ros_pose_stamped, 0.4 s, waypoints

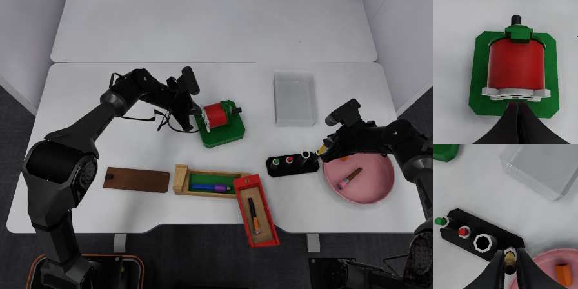R 327 -296 161, 39 29 -87, 56 -83 -2, 10. L 433 58 137, 19 -55 -82, -94 -33 1, 0. Camera -4 -4 876, 41 0 -91, 0 -100 0
right_pose: {position: {x: 0.3270, y: -0.2961, z: 0.1615}, orientation: {x: -0.926, y: -0.284, z: -0.236, w: 0.083}}
right_gripper: {position: 0.0095}
left_pose: {position: {x: 0.4330, y: 0.0580, z: 0.1370}, orientation: {x: 0.777, y: -0.551, z: 0.246, w: 0.178}}
left_gripper: {position: 0.0000}

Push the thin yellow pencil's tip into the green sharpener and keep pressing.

right_pose: {position: {x: 0.3273, y: -0.2943, z: 0.1923}, orientation: {x: -0.922, y: -0.290, z: -0.244, w: 0.081}}
right_gripper: {position: 0.0000}
left_pose: {position: {x: 0.4335, y: 0.0633, z: 0.1409}, orientation: {x: 0.772, y: -0.559, z: 0.246, w: 0.177}}
